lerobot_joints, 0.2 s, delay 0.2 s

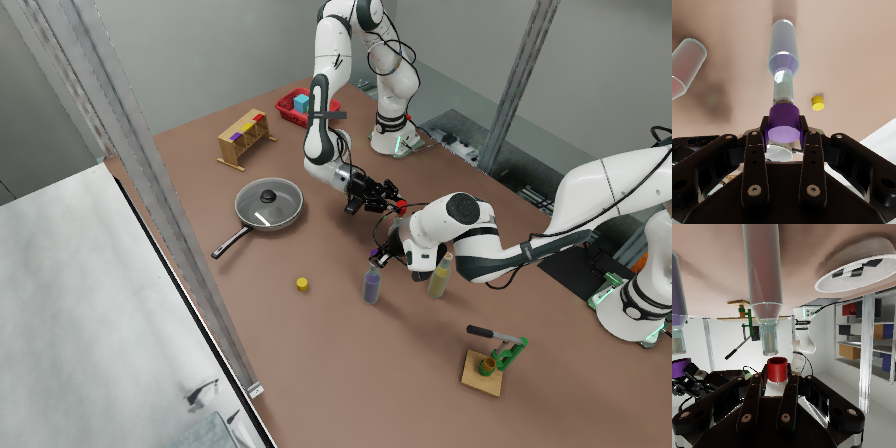R joints -23 29 45 -132 82 109 29, 364 -94 221, -29 96 -1, -95 -29 4, 34. L joints -19 25 -25 -104 -13 152 -135, 547 7 227, 14 -48 -86, 96 27 0, 34. Camera 1019 443 1100, -39 -52 -76, -80 61 0
{"right_j1.pos": -22.8, "right_j2.pos": 29.2, "right_j3.pos": 45.4, "right_j4.pos": -132.2, "right_j5.pos": 82.3, "right_j6.pos": 109.2, "right_j7.pos": 29.2, "right_grip.pos": 38, "left_j1.pos": -19.2, "left_j2.pos": 25.4, "left_j3.pos": -24.7, "left_j4.pos": -103.6, "left_j5.pos": -13.1, "left_j6.pos": 151.6, "left_j7.pos": -134.7, "left_grip.pos": 39}

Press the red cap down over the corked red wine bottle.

{"right_j1.pos": -22.7, "right_j2.pos": 29.4, "right_j3.pos": 45.9, "right_j4.pos": -131.9, "right_j5.pos": 84.3, "right_j6.pos": 109.9, "right_j7.pos": 26.6, "right_grip.pos": 0, "left_j1.pos": -19.2, "left_j2.pos": 25.4, "left_j3.pos": -24.7, "left_j4.pos": -103.6, "left_j5.pos": -13.1, "left_j6.pos": 151.6, "left_j7.pos": -134.7, "left_grip.pos": 0}
